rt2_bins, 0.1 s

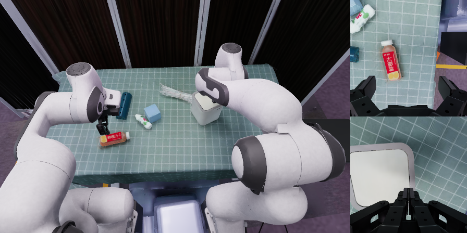R 472 -229 237, 1 2 -100, -93 -36 -1, 2. L 328 251 299, -2 0 -100, -100 -1 2, 85. Camera -108 -16 1101, 50 -2 -87, -4 -100 0

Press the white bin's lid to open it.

0 130 128 126 128 128 129 255 128 128 128 128 128 128 0
